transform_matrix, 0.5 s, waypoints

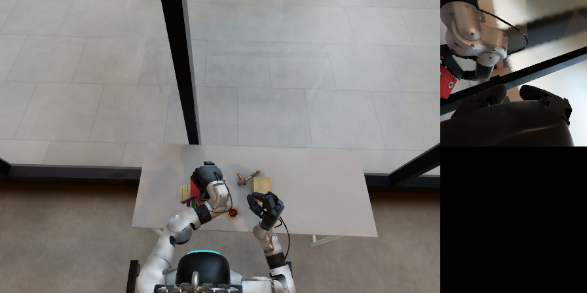R 274 -145 289, 62 73 29, 1 -38 92, 19, tips -20 75 128, -20 99 122, -51 43 53. L 353 13 178, -1 27 -96, 100 4 1, 83, tips 23 28 128, 23 121 127, 47 33 51. Camera 31 -30 1110, 45 -1 -89, 0 -100 2
right matrix: -0.784 0.011 0.621 0.274 0.570 -0.383 0.727 -0.145 0.246 0.924 0.294 0.289; gripper: 0.019; thumb: -0.020 0.075 0.128; index: -0.020 0.099 0.122; middle: -0.051 0.043 0.053
left matrix: -0.043 0.999 -0.005 0.353 0.961 0.043 0.274 0.013 0.274 0.007 -0.962 0.178; gripper: 0.083; thumb: 0.023 0.028 0.128; index: 0.023 0.121 0.127; middle: 0.047 0.033 0.051

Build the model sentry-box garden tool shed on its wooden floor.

right matrix: -0.783 0.010 0.621 0.274 0.571 -0.382 0.727 -0.145 0.245 0.924 0.293 0.289; gripper: 0.025; thumb: -0.020 0.076 0.128
left matrix: -0.045 0.999 -0.005 0.353 0.961 0.045 0.272 0.012 0.272 0.007 -0.962 0.169; gripper: 0.039; thumb: 0.023 0.029 0.128
